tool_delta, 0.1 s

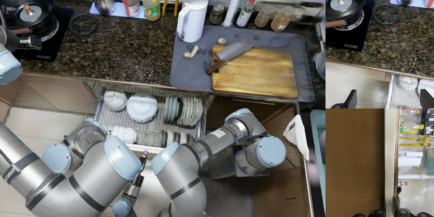R -81 1119 199, 33 0 95, -1 -100 0, 12. L -488 636 494, -4 88 47, 100 1 6, 88. Camera 1050, 1 93 37, 100 -1 0

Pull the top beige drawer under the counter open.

R498501491500500501517
